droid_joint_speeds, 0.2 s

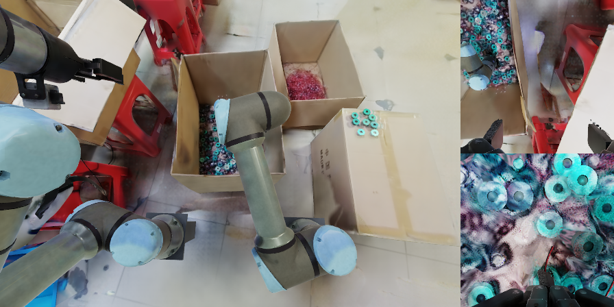R joints 108 -16 81 -156 -90 -103, 594 76 56, 0 0 -100, -84 -54 0, 1. L joints 72 -126 113 -103 -82 -14, 375 325 796, 45 2 -89, 2 100 3, 87. Camera 68 5 1151, 33 2 -94, 3 -100 -1

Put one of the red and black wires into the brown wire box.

[0.00, -0.02, 0.01, 0.01, 0.00, 0.03, 1.00, 0.00, 0.00, 0.00, 0.00, 0.00, 0.00, 0.00]
